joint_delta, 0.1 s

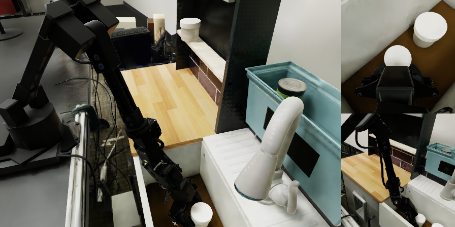R joints -33 45 31 21 -18 -10, 294 -211 -116, 40 -38 -83, -69 -72 0, 36. Camera 198 -449 360, 19 77 -61, 96 -26 -4

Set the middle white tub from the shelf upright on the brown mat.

R502499503496494509512
